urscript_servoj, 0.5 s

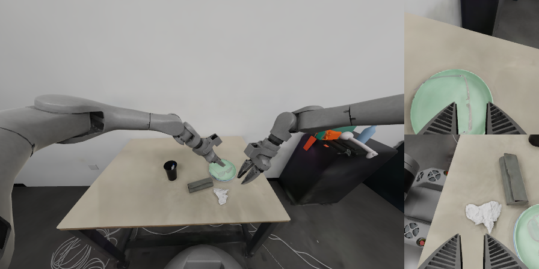R joints 75 -61 -148 -108 41 -4 54, 429 -182 172, -10 41 -91, 97 26 0, 30. L joints -41 36 109 -100 -87 33 -1, 556 -96 157, 26 -57 -78, -91 -42 1, 39. Base. Camera 49 24 676, 85 0 -53, 1 -100 1
servoj([1.3025, -1.0600, -2.5849, -1.8788, 0.7111, -0.0744, 0.9381]) # right
rq_move(191) # right
servoj([-0.7206, 0.6328, 1.9028, -1.7523, -1.5253, 0.5747, -0.0195]) # left
rq_move(172) # left
set_base([0.000, 0.000, 0.0000])

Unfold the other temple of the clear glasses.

halt
